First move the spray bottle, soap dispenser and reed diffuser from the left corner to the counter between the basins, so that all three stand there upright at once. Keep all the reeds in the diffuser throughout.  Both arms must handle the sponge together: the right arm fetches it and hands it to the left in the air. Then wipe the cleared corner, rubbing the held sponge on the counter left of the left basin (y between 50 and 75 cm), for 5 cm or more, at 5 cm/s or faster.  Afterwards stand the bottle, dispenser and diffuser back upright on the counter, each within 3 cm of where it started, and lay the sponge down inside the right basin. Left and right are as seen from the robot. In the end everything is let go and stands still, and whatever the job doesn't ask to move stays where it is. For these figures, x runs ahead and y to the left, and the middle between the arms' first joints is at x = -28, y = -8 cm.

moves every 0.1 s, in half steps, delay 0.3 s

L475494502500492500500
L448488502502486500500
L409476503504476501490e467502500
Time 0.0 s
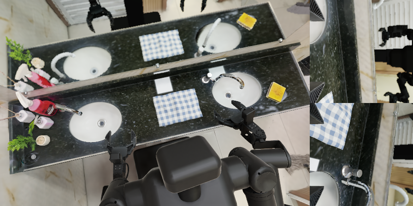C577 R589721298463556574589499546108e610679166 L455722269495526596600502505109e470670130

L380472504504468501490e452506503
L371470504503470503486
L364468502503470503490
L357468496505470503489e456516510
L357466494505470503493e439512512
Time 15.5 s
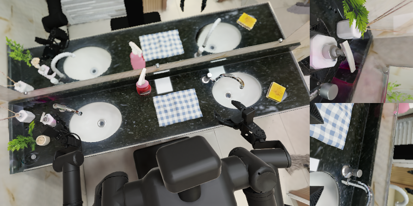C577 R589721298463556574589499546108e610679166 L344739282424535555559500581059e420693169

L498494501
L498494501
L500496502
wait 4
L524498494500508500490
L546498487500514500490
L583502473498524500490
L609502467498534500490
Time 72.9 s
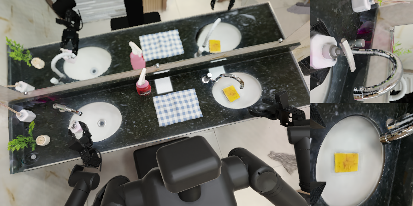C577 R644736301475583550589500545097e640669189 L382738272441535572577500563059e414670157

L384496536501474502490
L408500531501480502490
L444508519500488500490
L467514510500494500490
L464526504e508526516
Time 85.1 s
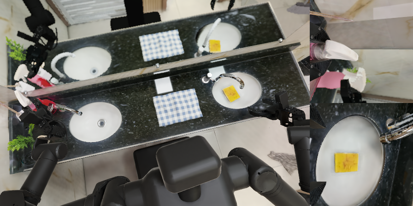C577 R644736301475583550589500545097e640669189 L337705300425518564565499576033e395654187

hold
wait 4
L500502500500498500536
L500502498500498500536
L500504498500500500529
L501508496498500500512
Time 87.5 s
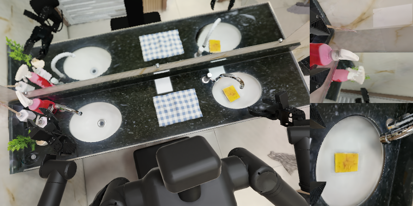C577 R644736301475583550589500545097e640669189 L354698282425518564565500576067e406659161

hold
hold
hold
hold
hold
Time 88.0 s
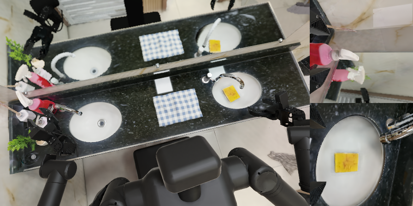C577 R644736301475583550589500545097e640669189 L354698282425518564565500576067e406659161

hold
hold
hold
hold
hold
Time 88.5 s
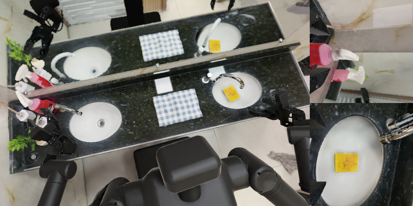C577 R644736301475583550589500545097e640669189 L354698282425517564565500576067e406659161

done
